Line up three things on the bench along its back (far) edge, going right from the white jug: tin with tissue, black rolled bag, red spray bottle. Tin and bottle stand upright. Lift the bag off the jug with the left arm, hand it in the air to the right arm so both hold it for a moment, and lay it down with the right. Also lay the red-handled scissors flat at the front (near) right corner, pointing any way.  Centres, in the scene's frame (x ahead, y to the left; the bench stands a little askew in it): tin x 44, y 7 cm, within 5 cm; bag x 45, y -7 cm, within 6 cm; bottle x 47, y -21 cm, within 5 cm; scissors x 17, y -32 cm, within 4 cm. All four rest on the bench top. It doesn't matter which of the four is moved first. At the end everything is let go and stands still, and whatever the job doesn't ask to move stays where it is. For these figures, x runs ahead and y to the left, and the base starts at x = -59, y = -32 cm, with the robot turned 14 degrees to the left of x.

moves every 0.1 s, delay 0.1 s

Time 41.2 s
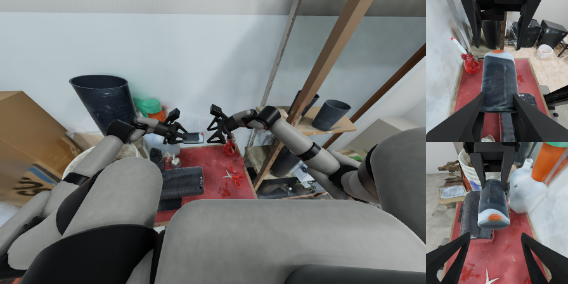C546 R493592348417556497496500600078e594576285 L474595346585552505507500400034e415575254

L499497500e496491502
L499497501
L500496501
L500496501
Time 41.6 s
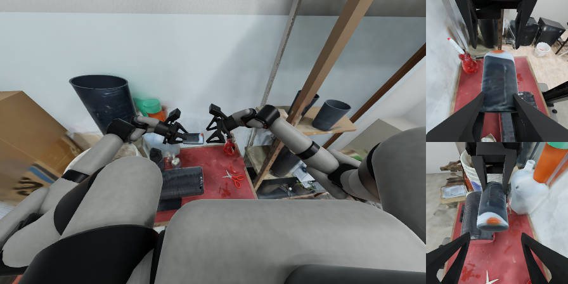C546 R493592348417556497496500600078e594576286 L474595346585553504505500400034e415574254

L500497500
hold
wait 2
R491501499
R483504498
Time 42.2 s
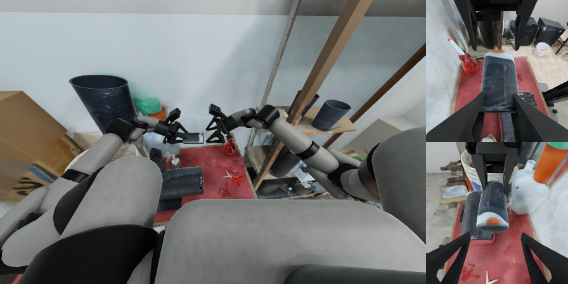C546 R492592347417556496495500600078e593576286 L474595346585553504505501400034e414574254

R481503498
R490500501
R493500503
R492502502
